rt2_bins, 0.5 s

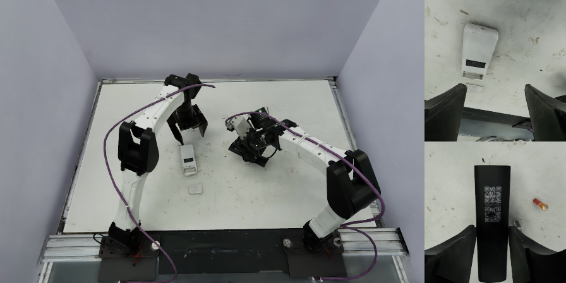R 307 -110 87, 29 41 -86, 83 -56 1, 40. L 374 102 103, 0 -1 -100, 42 -91 0, 80. Camera -170 19 950, 52 0 -85, -2 -100 -2

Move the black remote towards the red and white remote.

0 120 149 110 128 126 127 185 128 128 128 128 128 128 30
